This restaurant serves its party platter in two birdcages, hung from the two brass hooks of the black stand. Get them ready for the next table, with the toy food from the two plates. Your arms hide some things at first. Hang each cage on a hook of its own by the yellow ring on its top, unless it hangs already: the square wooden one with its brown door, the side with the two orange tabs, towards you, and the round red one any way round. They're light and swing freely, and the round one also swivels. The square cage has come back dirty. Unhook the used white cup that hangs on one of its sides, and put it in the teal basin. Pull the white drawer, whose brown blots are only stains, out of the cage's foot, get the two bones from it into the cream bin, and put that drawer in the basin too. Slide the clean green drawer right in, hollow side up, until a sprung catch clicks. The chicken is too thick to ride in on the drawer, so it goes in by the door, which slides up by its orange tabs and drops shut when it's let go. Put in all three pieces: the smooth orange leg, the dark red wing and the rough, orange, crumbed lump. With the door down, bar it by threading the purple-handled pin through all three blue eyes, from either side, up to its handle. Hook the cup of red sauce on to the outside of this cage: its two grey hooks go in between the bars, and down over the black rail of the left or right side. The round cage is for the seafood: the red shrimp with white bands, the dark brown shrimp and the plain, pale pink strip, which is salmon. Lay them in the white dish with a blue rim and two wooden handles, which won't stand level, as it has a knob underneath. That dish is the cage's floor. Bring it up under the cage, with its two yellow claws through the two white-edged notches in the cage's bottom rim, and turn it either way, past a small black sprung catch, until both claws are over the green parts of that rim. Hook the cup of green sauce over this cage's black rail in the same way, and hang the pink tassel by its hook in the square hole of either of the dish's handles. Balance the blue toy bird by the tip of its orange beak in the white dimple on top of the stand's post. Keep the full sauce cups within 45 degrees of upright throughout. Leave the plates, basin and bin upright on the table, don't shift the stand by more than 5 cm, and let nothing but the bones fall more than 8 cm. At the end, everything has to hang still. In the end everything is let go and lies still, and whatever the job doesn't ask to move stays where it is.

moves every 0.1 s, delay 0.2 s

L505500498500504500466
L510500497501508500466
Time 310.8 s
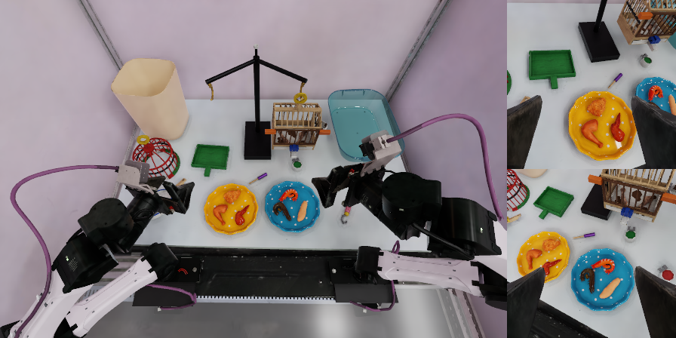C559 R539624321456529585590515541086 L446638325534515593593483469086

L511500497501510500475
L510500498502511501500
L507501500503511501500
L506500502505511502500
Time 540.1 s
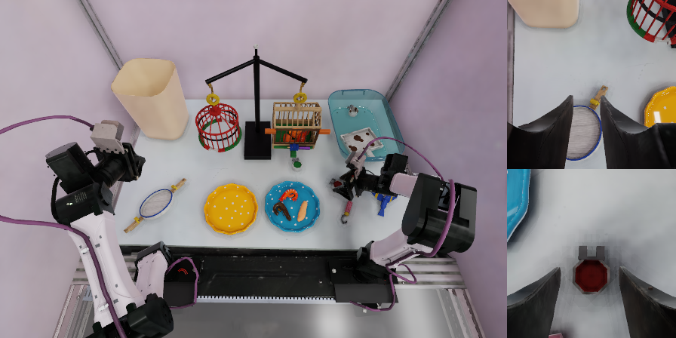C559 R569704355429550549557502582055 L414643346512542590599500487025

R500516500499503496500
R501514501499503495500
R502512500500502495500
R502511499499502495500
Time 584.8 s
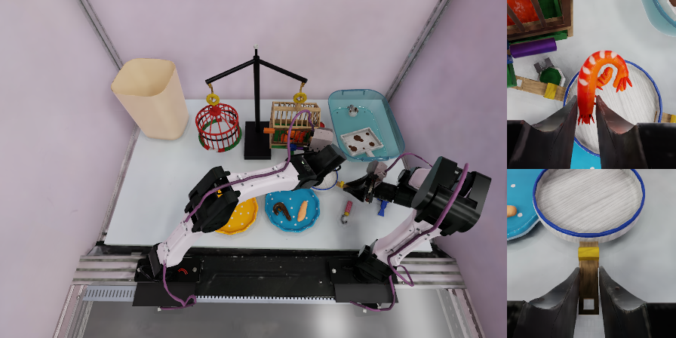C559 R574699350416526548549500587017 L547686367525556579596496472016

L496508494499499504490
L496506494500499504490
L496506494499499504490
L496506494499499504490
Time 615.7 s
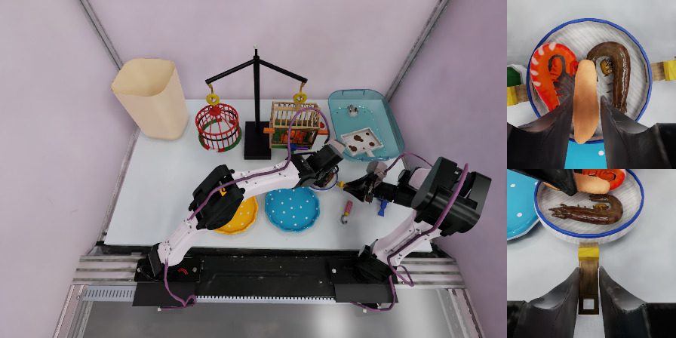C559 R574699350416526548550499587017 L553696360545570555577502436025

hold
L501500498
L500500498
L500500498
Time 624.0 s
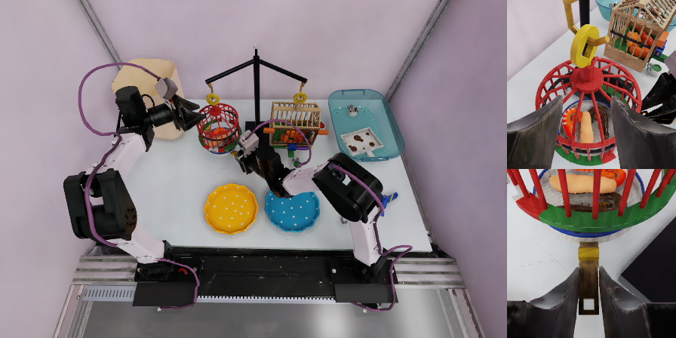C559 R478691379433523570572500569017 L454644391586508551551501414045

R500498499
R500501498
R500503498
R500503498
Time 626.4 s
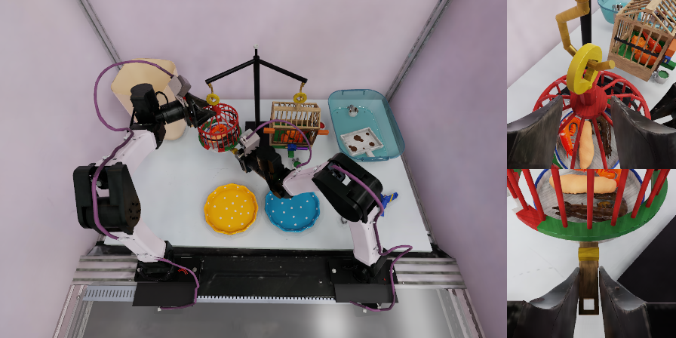C559 R478689379434520572574500568017 L461646396585508552552503414045

L506501502
L505501501
L505501500
L505501500
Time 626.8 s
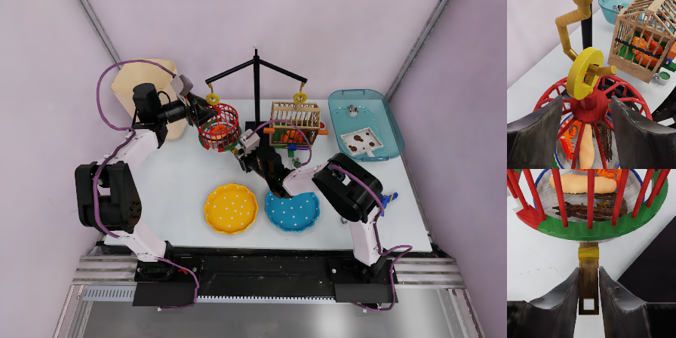C559 R478689379434520572573500568017 L462646397585508552552503415045

L505501500
L504501500
L502501500
hold
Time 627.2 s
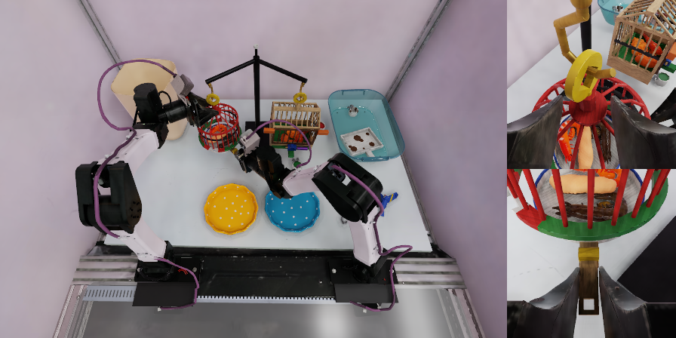C559 R478689379434520572573500568017 L463646397585508552552502415045

hold
hold
L500500500500501500460
L500500500500501500460
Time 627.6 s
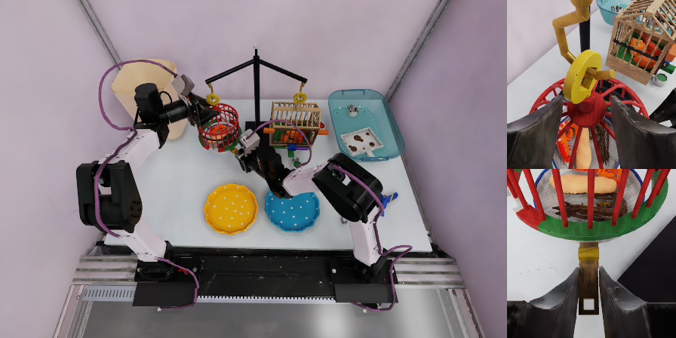C559 R478689379434520572573499568017 L463647397585508552552501414045

L500500500500501500467
L500501499500501501485
L500500499500501500485
L500500498500501500485
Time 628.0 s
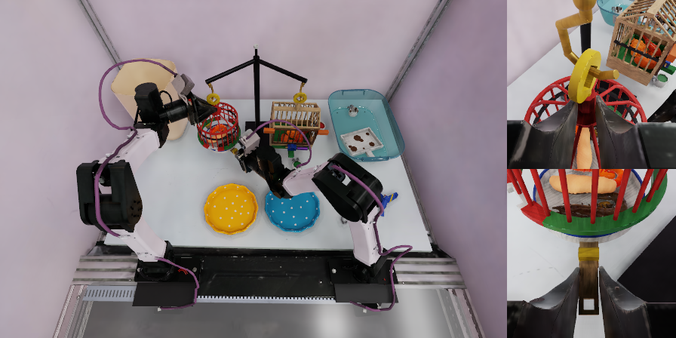C559 R478689379434520572573499568017 L463646397585508552552501415016

L500500499500498500490
L500500499500496500490
L500500499500489500490
L500500499500483500490
L499500497499477499490
L497500498499473499490
L495499500499470498490
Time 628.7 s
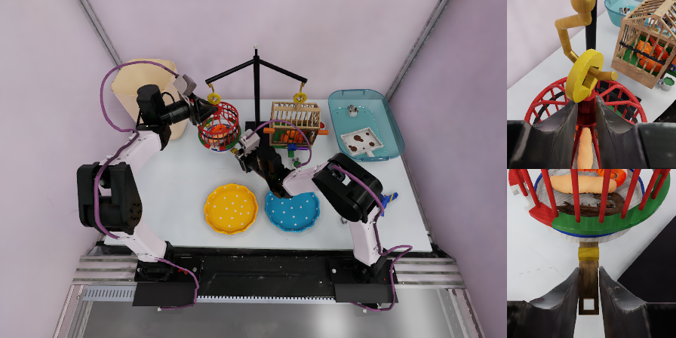C559 R478689379434520572573499568017 L464646398581508558558502419016

L494500501499469498490
L492500501499468498490
L490500501499468498490
L488501501499468498490
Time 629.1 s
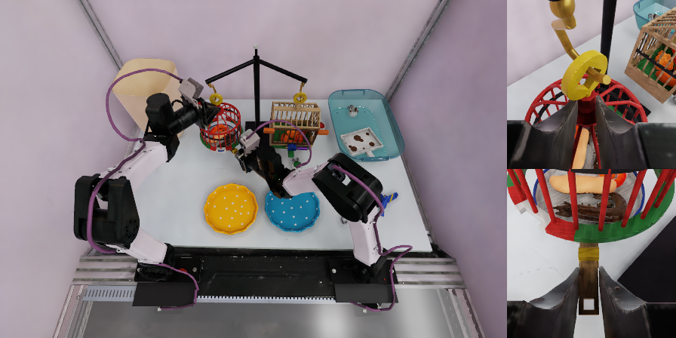C559 R478689379434520572573499568017 L466646397566508575575502434016

L487501501499467498490
L486501500499467497490
L485502499499467497490
L484502498499468497490
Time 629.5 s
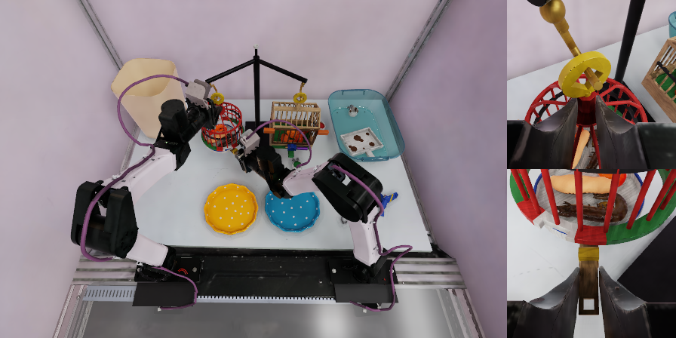C559 R478689379434520572573499568017 L467646398544508589589502455016

L483503497499469498490
L483502498500474498490
L484502499500478498490
L485502500500484498490
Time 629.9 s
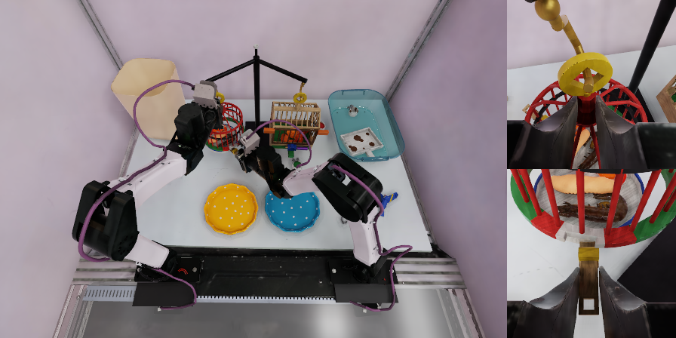C559 R478689379434520572573499568017 L467646397521508597598501478016

L487501501500488498490
L491500501500492498490
L493500501501495498490
L496499500501496499490
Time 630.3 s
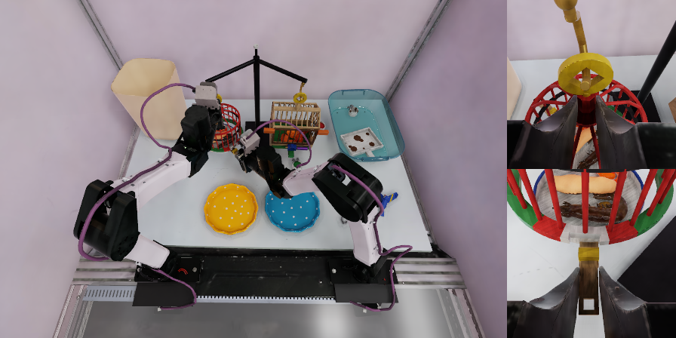C559 R478689379434520572573499568017 L464646397509509599600501491016

L497499500501497499490
L497499500
L498499500
hold
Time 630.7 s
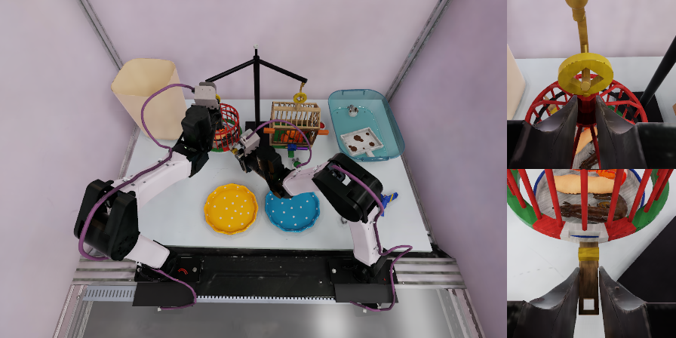C559 R478689379434520572573499568017 L463647397506509599600501494016

hold
hold
hold
hold
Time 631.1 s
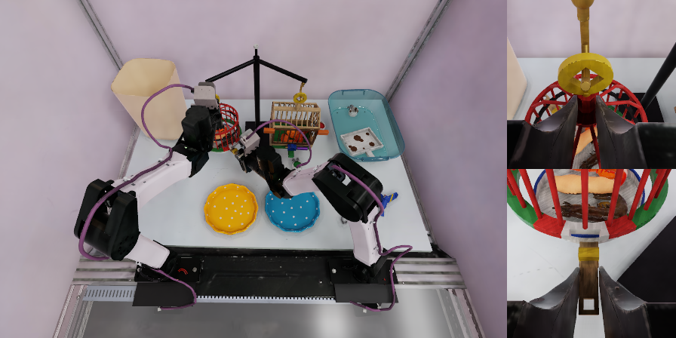C559 R478689379434520572573499568017 L463646397505508600600500495016

R500499500499500500490
R500498499
R500496498497500499490
R500495497496500498490
R500496497494500497490
R500496497493500497490
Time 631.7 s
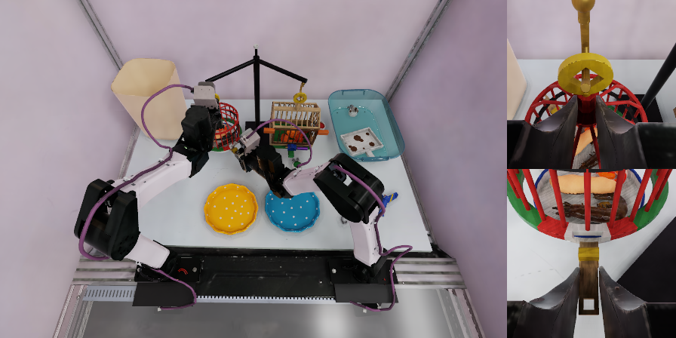C559 R478687379433519572573499568017 L463646397505508600600500495016

R499498498494500498490
R497497499495500499490
R495496501496500500490
R495496502497500501490
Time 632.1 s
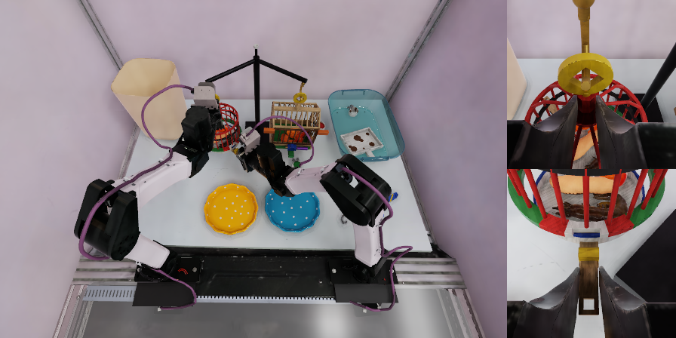C559 R479687378434524571573499568017 L463646397505508600600500495016

R494494502
R494494502
R494493502
R494493502
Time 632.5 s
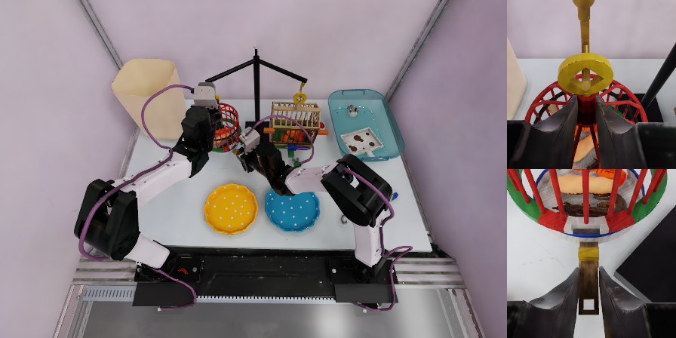C559 R479687378435527571574500568017 L463646397505508600600500495016

R496496501
R498500500
R499502499
R500502499
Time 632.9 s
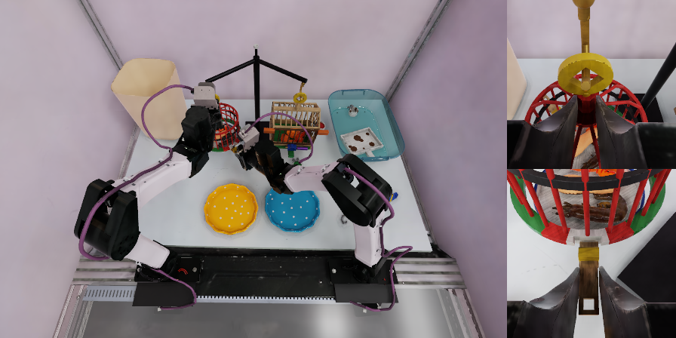C559 R478685378434526571574502568017 L463646397505508600600500495016

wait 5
R500500500
R500499500
hold
R500498500
R501497502
R502496503
R502495503
R502494504
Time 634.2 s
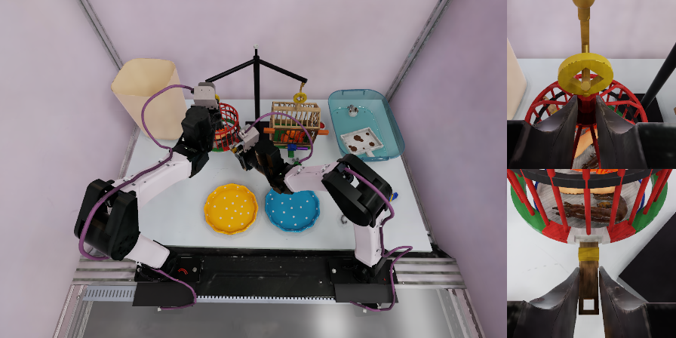C559 R478686378434527570573502568017 L463646397505508600600500495016

R502492504
R503492503500501500490
R503490503
R503489503
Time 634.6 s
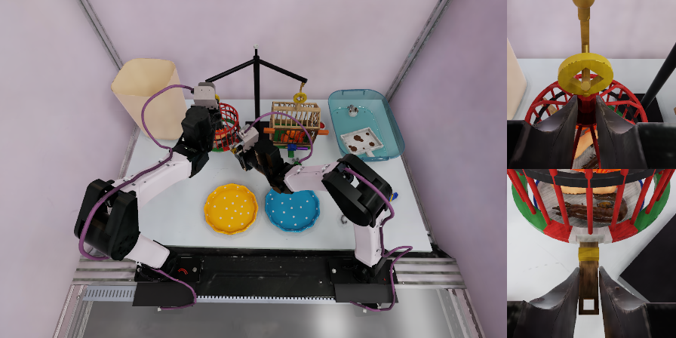C559 R478686378434527570573502568017 L463646397505508600600500495016

R502488504
R502487504
R502488504
R503489504501501501490
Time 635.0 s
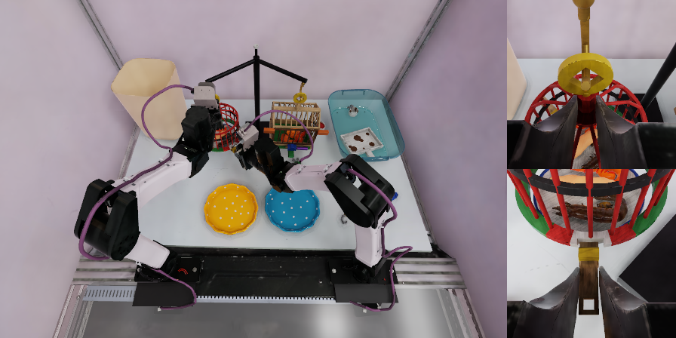C559 R478684378434527570573502568017 L463646397505508600600500495016

R502490504
R502491504
R502491504
R502490505
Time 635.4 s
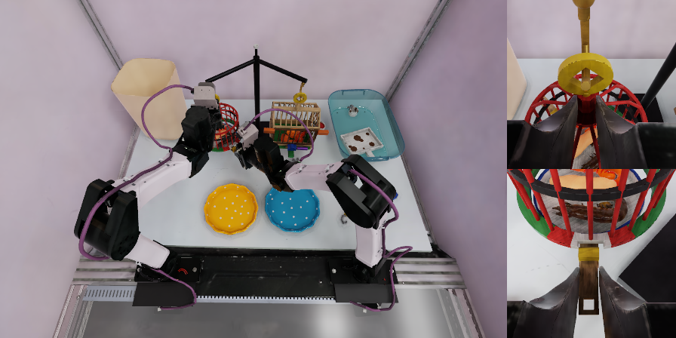C559 R478683378434528570573502568017 L463646397505508600600500495016

R502491505
R501491503
R500491503
R500491503
R500492503
R500494503
R500498502
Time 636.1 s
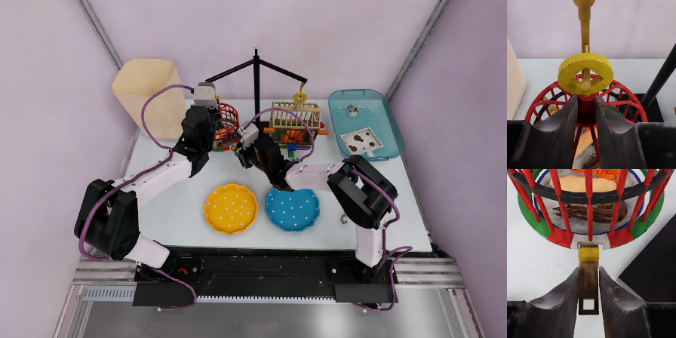C559 R478682378434528570573502568017 L463646397505508600600500495016

R501503501
R500504501
R501504501
R500504501
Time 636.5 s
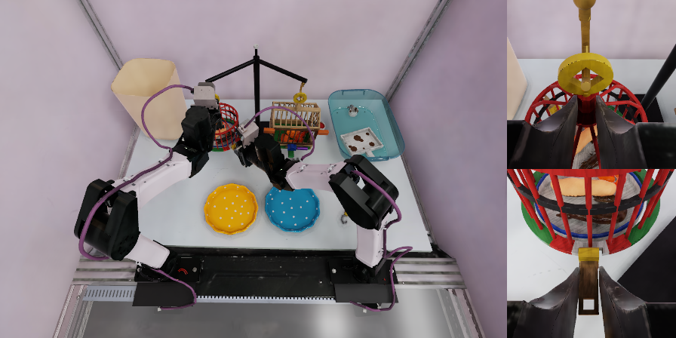C559 R478680378434526570573502568017 L463646397505508600600500495016

R500503500
R500503500
R500503500
R500503500
R500503500
R501503500501500500490
R501502500502500501490
R499502499503500502490
R498502497503500502490
R498503497 L500503500
R498503497 L500503500
R498503497 L500503500
